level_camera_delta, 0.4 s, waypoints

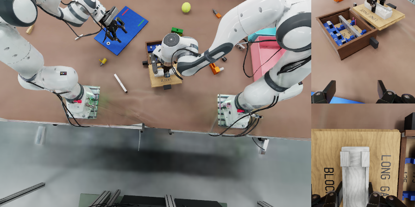R 68 950 423, -1 100 0, -15 0 99, 41. L -212 909 653, 61 73 -31, -45 -1 -89, 73. Camera 1035, 0 98 22, 100 0 0

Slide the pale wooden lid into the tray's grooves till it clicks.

R504499500500500499459 L501500499500500500501
